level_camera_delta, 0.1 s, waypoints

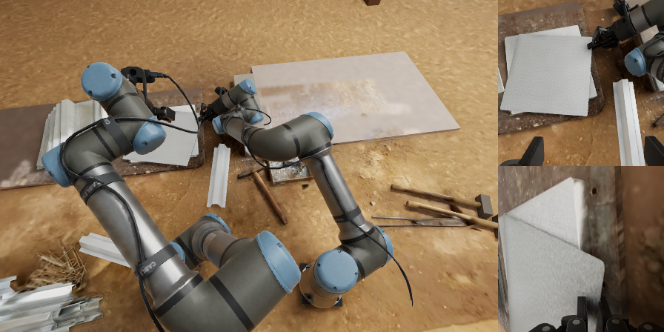R -239 1032 939, -77 64 -3, 64 77 1, 13. L -289 644 590, 3 87 49, 100 0 -6, 88. Camera 1074, 0 84 54, 100 0 0

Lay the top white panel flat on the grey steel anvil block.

R517496509501499501487
